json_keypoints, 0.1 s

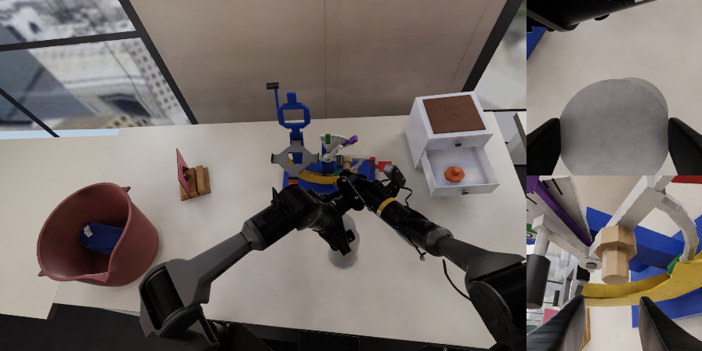R 420 -49 159, 75 60 -29, 1 -44 -90, 34. L 261 -21 212, 21 -34 -92, -85 -52 0, 75. Camera -6 1 892, 50 22 -84, 12 -98 -18
{"right": {"points": [330.4, -121.2, 193.5, 420.0, -37.6, 183.2, 420.3, -61.2, 135.0]}, "left": {"points": [235.4, 20.1, 322.3, 220.5, -45.4, 212.2, 301.1, 4.0, 212.4]}}

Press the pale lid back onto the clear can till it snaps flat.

{"right": {"points": [330.7, -121.3, 193.6, 420.2, -37.5, 183.5, 420.6, -61.3, 134.9]}, "left": {"points": [229.1, 6.3, 314.9, 216.0, -56.3, 205.0, 289.0, -14.3, 204.6]}}
